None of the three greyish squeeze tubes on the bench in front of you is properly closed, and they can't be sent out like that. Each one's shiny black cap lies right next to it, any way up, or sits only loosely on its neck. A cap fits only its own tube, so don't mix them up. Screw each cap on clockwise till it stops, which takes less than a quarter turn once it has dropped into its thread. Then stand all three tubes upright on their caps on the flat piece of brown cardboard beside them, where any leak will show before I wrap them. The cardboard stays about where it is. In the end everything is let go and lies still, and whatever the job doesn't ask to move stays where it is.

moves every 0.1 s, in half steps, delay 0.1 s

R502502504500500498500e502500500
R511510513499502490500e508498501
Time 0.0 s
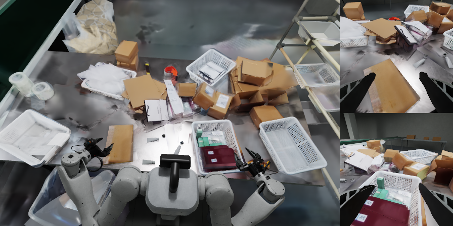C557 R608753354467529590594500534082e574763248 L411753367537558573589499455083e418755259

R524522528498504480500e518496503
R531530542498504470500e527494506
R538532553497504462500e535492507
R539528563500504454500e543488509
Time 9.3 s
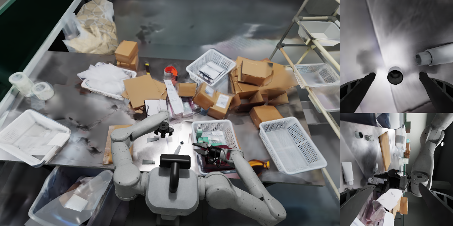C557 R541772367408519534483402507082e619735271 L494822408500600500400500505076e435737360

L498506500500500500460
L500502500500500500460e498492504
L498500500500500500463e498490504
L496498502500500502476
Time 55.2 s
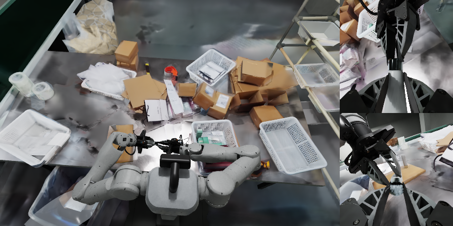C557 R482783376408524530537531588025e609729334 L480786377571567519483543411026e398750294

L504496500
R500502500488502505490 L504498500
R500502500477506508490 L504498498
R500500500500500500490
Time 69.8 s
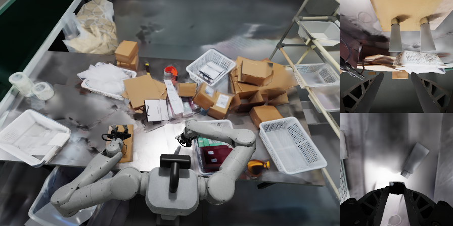C557 R530809388486599507401487490025e601711346 L421782407497544590400500497054e389726281

R502466476524510524490
R500466476524510524490
R502468474522512524490
R502470474522512524490
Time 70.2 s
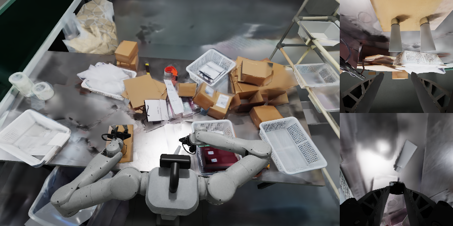C557 R531801385470591527405470495025e615712331 L421782407497544590400500497054e389726281

R502470474522512526490
R504470474522512526490
R506470473522512524490
R504470474522512524490
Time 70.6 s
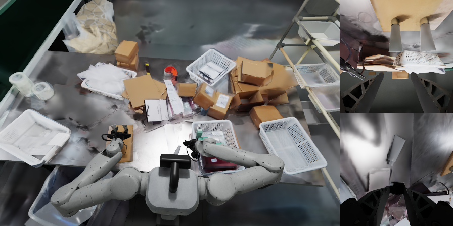C557 R531794381457578546412454496025e623713313 L421782407497544590400500497054e389726281

R504472474522512524490
R504474472522512524490
R506474471520512525490
R506474473520512525490
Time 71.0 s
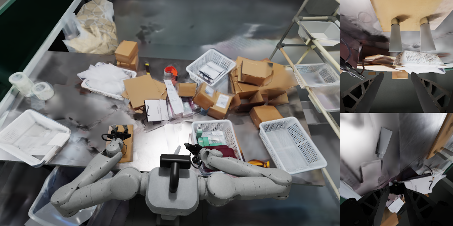C557 R532787377449558563421439493025e627714297 L421782407497544590400500497054e389726281

R506474475522514524490
R506476473522514524490
R506476471520512525490
R506476473520512525490
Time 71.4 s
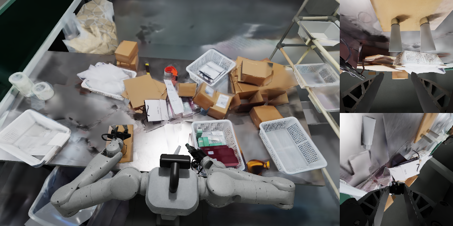C557 R533779373447535577433427487025e627713289 L421782407497544590400500497054e389726281

R508478475522512522490
R506480473520512523490
R506480473520512523490
R504484478518510521490
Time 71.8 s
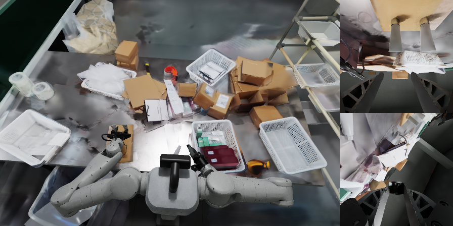C557 R535771368451508587448418478025e627717291 L421782407497544590400500497054e389726281

R504488480515508519490
R503490484513506513490
R507490487511508511490
R507496491507506508490e495524464
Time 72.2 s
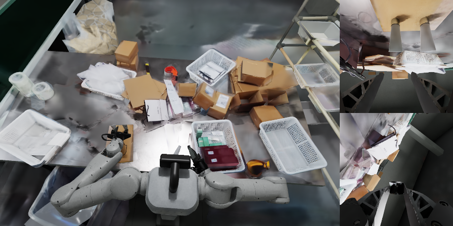C557 R535768365454496589455415472025e626721293 L421782407497544590400500497054e389726281

R508502493502504504490e496514478
R504506496
hold
hold
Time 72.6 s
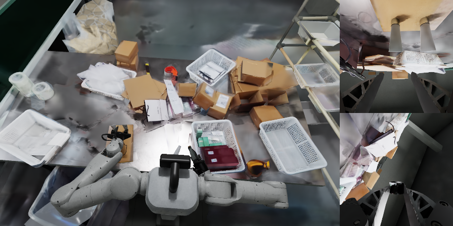C557 R535768364456493590456415472025e625724289 L421782407497544590400500497054e389726281

hold
L498502498e502502498
L498508496498496498500e502508498
L498518494496492494500e504514498
L502526494495492490500e506522500
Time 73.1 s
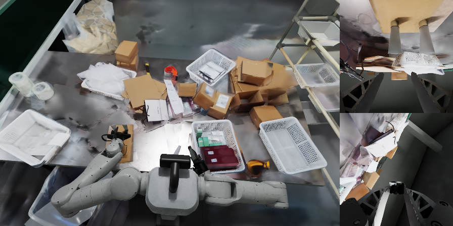C557 R535768364456493590456415472025e625724289 L421783406496546589400501495054e389727281

L504534494493490488500e510530499
L507542491489486487500e512540503
L521546492489486483500e515546507
L538552495489488481500e517550513
